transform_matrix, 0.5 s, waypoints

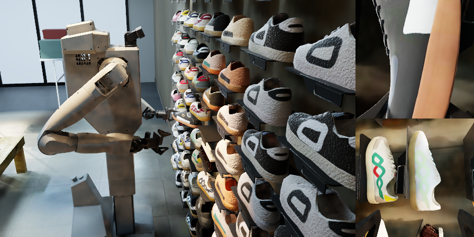R 278 -97 202, 88 44 -16, 20 -4 98, 89. L 415 374 192, 98 -22 0, -4 -17 -98, 44. Camera 70 -1746 949, 15 93 -34, 99 -16 0
right matrix: -0.430 0.199 0.881 0.278 0.895 -0.037 0.445 -0.097 0.121 0.979 -0.162 0.202; gripper: 0.089
left matrix: -0.218 -0.042 0.975 0.415 -0.960 -0.171 -0.221 0.374 0.176 -0.984 -0.003 0.192; gripper: 0.044

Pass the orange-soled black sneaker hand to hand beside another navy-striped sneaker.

right matrix: -0.430 0.199 0.881 0.279 0.895 -0.036 0.445 -0.097 0.120 0.979 -0.163 0.202; gripper: 0.090
left matrix: -0.204 -0.028 0.979 0.423 -0.963 -0.175 -0.206 0.375 0.177 -0.984 0.008 0.183; gripper: 0.000
